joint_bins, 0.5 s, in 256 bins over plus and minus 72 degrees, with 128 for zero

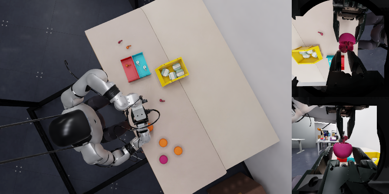R joints -20 -28 16 8 48 -13 67, 258 -27 154, 15 95 26, 99 -16 3, 49. L joints -132 32 -95 7 -54 64 -68, 269 -3 190, 4 -6 -100, -100 9 -5, 16. Camera 290 -60 1077, 3 8 -100, 92 -40 0

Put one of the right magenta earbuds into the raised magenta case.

128 128 128 128 128 128 128 19 128 127 128 129 128 129 128 30
